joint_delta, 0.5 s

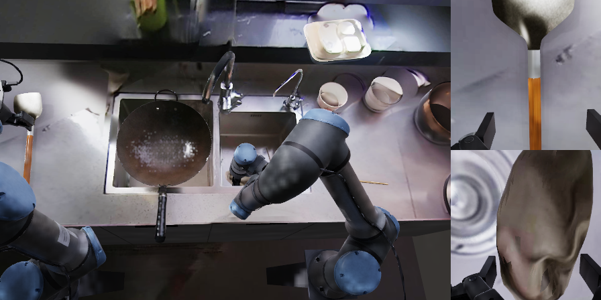R joints -39 -139 -124 -7 90 149, 404 -168 4, 0 0 -100, -99 16 0, 83. L joints -58 -100 -115 -55 90 26, 490 602 313, 1 0 -100, 9 -100 0, 88. Camera 0 0 1396, 36 -9 -93, -4 -100 8

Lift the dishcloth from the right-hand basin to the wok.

R500512498490500481484
